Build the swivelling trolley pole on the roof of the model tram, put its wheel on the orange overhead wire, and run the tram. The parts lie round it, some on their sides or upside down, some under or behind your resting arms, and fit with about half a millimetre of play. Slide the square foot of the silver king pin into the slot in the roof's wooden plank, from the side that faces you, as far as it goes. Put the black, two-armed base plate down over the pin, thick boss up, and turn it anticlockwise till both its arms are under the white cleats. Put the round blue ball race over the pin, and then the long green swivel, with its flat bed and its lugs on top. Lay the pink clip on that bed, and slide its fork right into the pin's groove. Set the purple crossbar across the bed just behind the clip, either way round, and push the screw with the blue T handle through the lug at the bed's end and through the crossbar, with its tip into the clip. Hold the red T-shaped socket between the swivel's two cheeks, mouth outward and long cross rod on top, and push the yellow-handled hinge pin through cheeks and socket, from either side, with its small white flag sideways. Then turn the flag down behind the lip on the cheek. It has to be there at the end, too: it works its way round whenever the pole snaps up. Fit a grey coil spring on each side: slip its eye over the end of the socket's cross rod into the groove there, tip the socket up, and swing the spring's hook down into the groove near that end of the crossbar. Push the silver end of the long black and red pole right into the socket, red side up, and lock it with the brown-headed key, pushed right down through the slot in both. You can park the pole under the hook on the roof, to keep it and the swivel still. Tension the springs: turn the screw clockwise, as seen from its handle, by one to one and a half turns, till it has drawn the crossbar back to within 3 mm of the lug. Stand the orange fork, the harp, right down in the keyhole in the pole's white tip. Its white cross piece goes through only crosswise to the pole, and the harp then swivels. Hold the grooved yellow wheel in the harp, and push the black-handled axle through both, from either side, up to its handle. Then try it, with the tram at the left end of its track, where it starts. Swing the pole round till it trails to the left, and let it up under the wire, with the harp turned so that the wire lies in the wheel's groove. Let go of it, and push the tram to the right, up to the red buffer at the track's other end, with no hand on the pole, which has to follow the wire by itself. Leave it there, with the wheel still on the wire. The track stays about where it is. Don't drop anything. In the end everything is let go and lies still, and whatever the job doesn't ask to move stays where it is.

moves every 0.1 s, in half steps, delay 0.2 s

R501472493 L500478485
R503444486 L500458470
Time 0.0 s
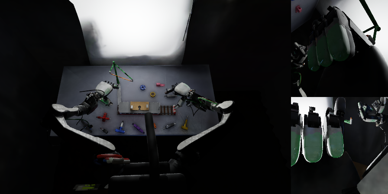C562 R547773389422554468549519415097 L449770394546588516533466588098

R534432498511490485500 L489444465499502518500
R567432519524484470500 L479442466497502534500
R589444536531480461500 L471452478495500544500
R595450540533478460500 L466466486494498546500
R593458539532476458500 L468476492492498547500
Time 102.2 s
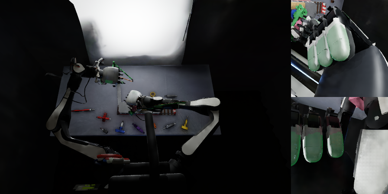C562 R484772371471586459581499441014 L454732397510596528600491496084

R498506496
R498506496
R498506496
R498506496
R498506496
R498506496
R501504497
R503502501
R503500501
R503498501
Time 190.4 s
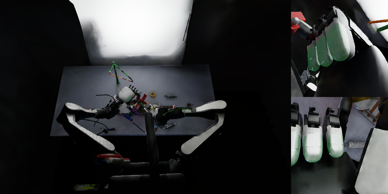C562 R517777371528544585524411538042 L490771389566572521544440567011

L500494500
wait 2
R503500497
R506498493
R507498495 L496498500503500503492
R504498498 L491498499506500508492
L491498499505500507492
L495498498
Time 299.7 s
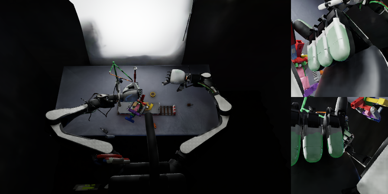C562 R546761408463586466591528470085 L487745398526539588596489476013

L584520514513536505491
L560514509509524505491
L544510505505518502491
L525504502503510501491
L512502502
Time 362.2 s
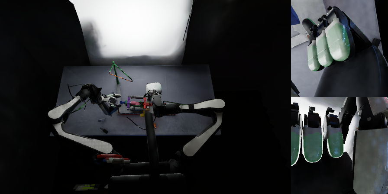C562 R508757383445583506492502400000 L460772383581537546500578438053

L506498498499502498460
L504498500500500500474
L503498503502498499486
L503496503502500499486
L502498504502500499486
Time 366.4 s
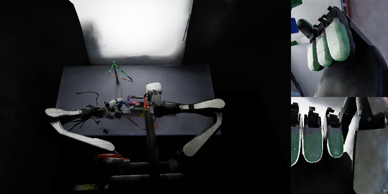C562 R508757383445583506492502400000 L462772382573505568500600492029

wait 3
R527496502505494496514 L476498495500496504508
R554492503509488492509 L452498490501490508507
R601482507525480492521 L440496482503500518507
R636478512534476494518 L442492477505512526506
R664474512533472486530 L473484472507526525506
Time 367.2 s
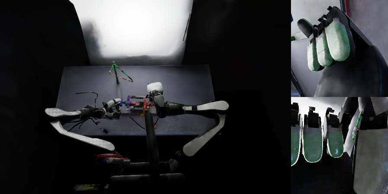C562 R512756383447585506501507400004 L458772381571507570497600493032

R685470514532466478525 L502482469510538524505
R693468513525466467532 L522482465513544520505
R706470508520468455525 L528482464514544518505
R707472507513478449531 L527484462513544516505
R706474509511490445524 L528482464515544515505
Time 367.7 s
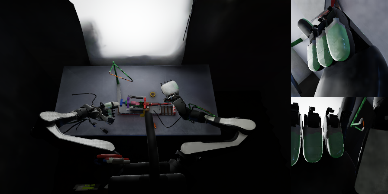C562 R535750385448585511526528408034 L456770373586519548476597505034

R690472512517496449529 L529482466518544516505
R672470511523494451523 L528484464518544516505
R647472509519484457524 L530484463518544516505
R619472508512478462518 L528484464520544515505
R583478510504480474517 L531482465522542515505
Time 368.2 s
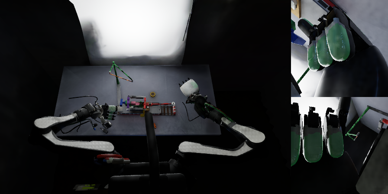C562 R570746386472595516543527414066 L462767364595528514469590530035

R560486507499484483512 L531484465522542515505
R540490507499488487511 L532484462522544515505
R526496504498492490508 L530484463523542514505
R512498503500496496506 L531484465523540514505
R505500502500498500505 L530486463523542514505
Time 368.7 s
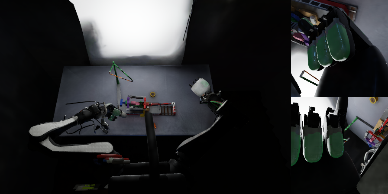C562 R587743387486598515557521420082 L469764355589542485473577557036

L533484464526542515505
L531484465528540514505
L534486462528542514505
L534488462526542515505
L533490466526542515505
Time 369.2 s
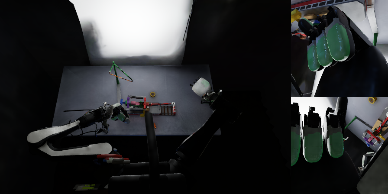C562 R587742387486598515559520422084 L475761347573560466489559580037

L532490469526542515500
L533494471526542515500
L534496472526542515500
L534500477527544517500
L533502480527544517500
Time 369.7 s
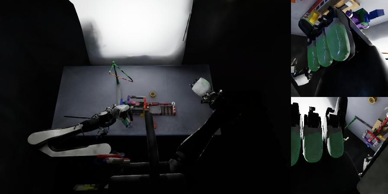C562 R587742388486598515559520422084 L481759341549578461511538592037

L532506484525544518500
L532510484523544518500
L533514490523544518500
L534518494523544518500
L525512493513528510500
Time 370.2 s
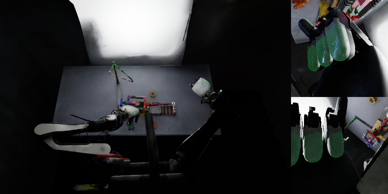C562 R587742388486598515558520421084 L486761339522592469539521590037

L517506488503512501500
L506502493
hold
hold
hold
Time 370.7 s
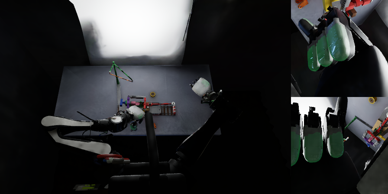C562 R587742388486598515558520421084 L490762338512596474552516584037

L511510504510516509505
L519520509520532517500
L533528506524540520500
L539532505524540520500
L539534505527540521500
L542536506528540520500
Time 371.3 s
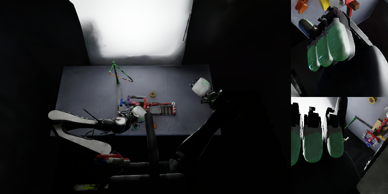C562 R587742388486598515558520421084 L493766341497599488565511575038

L544538505528538520500
L545542504530538520500
L548544506532534519500
L548548506532532519500
L550550505534528518500
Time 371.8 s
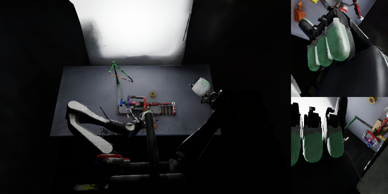C562 R587742388486598515558520421085 L499773345480596517582507556038

L553552506536526517500
L555556507536516517500
L558560508537506515500
L553556506520492502500
L548552501502486490500
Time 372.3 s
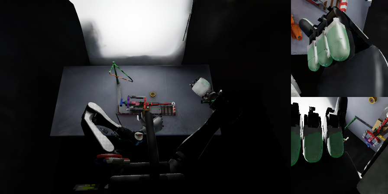C562 R587742388486598515558520421085 L510784351470577556591506540038

L537530506497488488500
L526514511501490491500
L515506504500494496500
L508500503
L505498502
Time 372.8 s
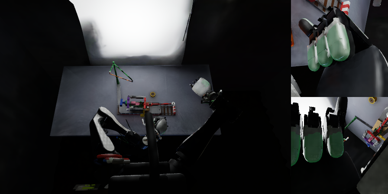C562 R587742388486598515558520421085 L517793353468576556588501548038

L503498503
L503498501
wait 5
L500506500500502500494
L498512501500502500494
L496516502500504500500
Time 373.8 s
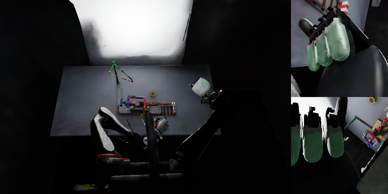C562 R587742388486598515558520421085 L518793353469576557587500549038

L494518501
L493520499499504503500
L492520501
L494514501
L496514500498502501500
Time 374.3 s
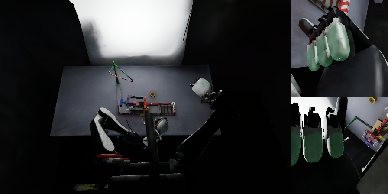C562 R587742388486598515558520421085 L519795353471576558589499546037

L501514497
L499512498
L497512497
L497512499
L497516499
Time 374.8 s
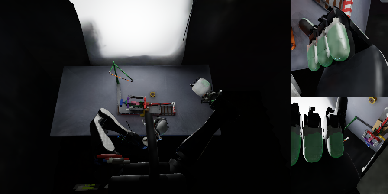C562 R587742388486598515558520421085 L519798353471576558589499545037

L498516496
L498512496
L498508496
L500500500
hold
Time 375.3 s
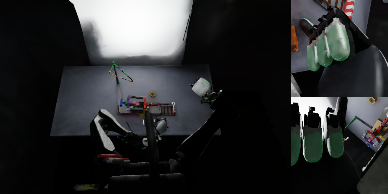C562 R587742388486598515558520421085 L518799353471576558589499546037

hold
L498504496
L498506496500500500486
L500506496500500500486
L500504500500500500469
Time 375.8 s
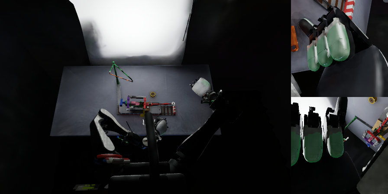C562 R587742388486598515558520421085 L518799353471576558589499545037

L500502500500500500476
L500500500502500499488
L498500501502500499488
L498500501500500500488
L497484503501498502490
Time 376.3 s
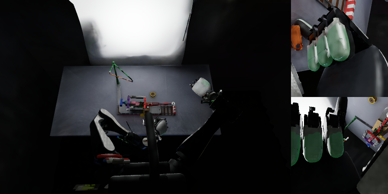C562 R587742388486598515558520421085 L519800353471576558589499545016

L497464508
L497458503
L501450506
L498468505
L499486503
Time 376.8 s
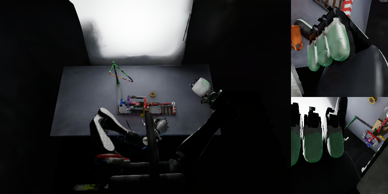C562 R587742388486598515558520421085 L519796353471577557589500545016

L497496503
L497496503
L499496503
L499496503
L499498503
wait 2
L507488506497494493490
L515476509492490486490
L526452519488482477490
L535438526485476470490
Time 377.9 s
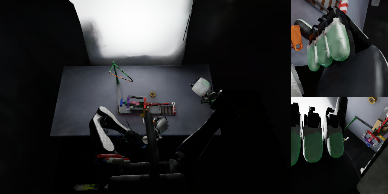C562 R587742388486598515558520421085 L519792353471578555588499548016

L540426533482472464490
L540424533482472464490
L539424535482472464490
L539426535482470464490
L540432533481470467490
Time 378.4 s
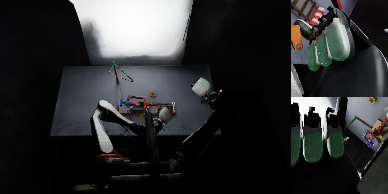C562 R587742388486598515558520421085 L527778359485592536573486567016

L542440532481472467490
L542454532481472465490
L542464532481472465490
L540478533481472467490
L540488533481472467490
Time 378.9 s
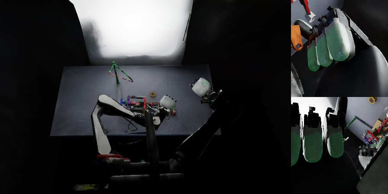C562 R587742388486598515558520421085 L537764366508598516548482586016

L539496531479472466490
L539500529480472467490
L539500531480470467490
L541500530480470467490
L535500526482476473490
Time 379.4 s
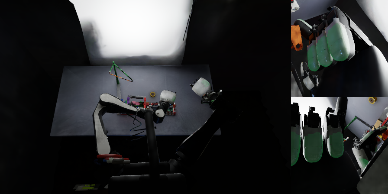C562 R587742388486598515558520421085 L546762373536593504520488597015

L531500522486482478490
L522500515491488484490
L515502509493492490490
L510502502498496494490
L506500499
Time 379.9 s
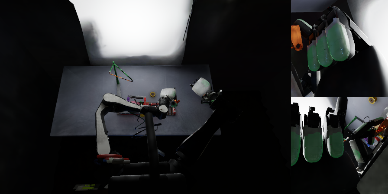C562 R587742388486598515558520421085 L552762378553585500502499600015

L505502496
L503502497
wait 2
L499504503
L496508506501498502490
L494510511
L493512509
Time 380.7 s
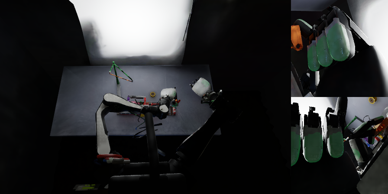C562 R587742388486598515558520421085 L553762378555583500500499600015

L494510507
L497504503
hold
hold
hold
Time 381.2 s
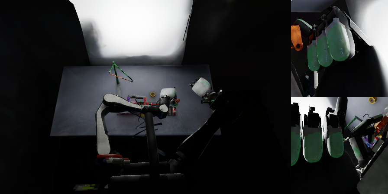C562 R587742388486598515558520421085 L553763380554584501500499600015

hold
L497500503
L496498506
L498498505
L498500505
L497500503
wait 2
L496506500
L496512500500498500490
L496510500
L497514499
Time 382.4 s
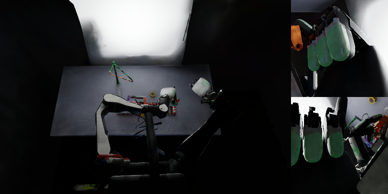C562 R587742388486598515558520421085 L552763380555584501500499600015

L497514499
L496516500
L495516498
L495516498
L496516500
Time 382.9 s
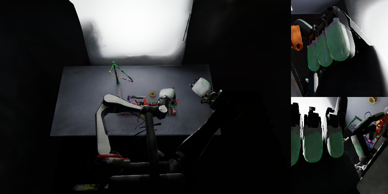C562 R587742388486598515558520421085 L552766380555584501499499600015

L496510500
L497506499
hold
hold
hold
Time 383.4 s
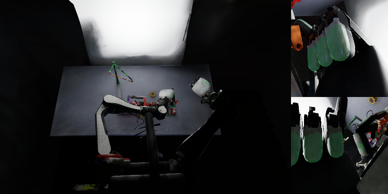C562 R587742388486598515558520421085 L551768380555584501499499600015

L500500500500500500515
L500500500500500500515
L500500500500500500512
L500500500500500500507
L500500500500500500506
L500500500500500500505
L500500500500500500505
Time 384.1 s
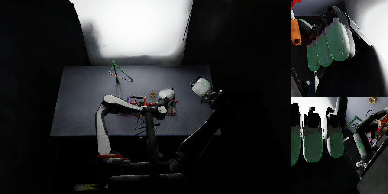C562 R587742388486598515558520421085 L551768380555584501499499600020

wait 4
R481498491501494497500 L478488499
R463496481501488497500 L454478498
R426496460500474500494 L414458507501504508510
R404494448502466499494 L382444518501508517510
R384494439504460500489 L366430533504514524518
R377492435509458501490 L361424540506516528516
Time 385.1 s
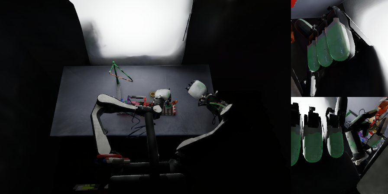C562 R578743383486598513568519429084 L541765378551586498503501600023

R376492434510458498486 L361424540504516531523
R375494432510458498490 L362424539504516529518
R374492439514458498487 L365424540503516527524
R372496435511458500491 L365424540503516527519
R369498432510456498488 L367424540503514527524
